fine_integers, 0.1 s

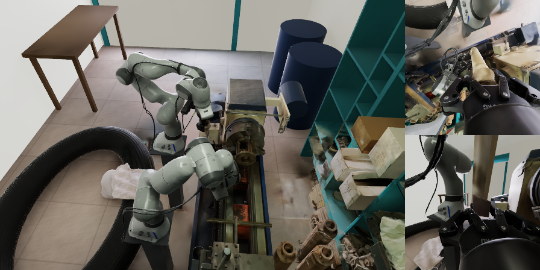R 212 163 464, -41 90 16, 91 42 0, 48. L 229 147 694, 7 17 -98, 36 92 18, 62. Camera 303 -902 1706, -6 69 -72, 100 9 0
21229,16295,46444,-8009,-12451,-9303,4838,22931,14680,69426,5747,30420,2812,6182

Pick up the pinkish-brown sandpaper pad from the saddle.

21988,14973,50547,-8148,-12878,-9127,862,22994,14874,69366,5757,30096,2521,2175
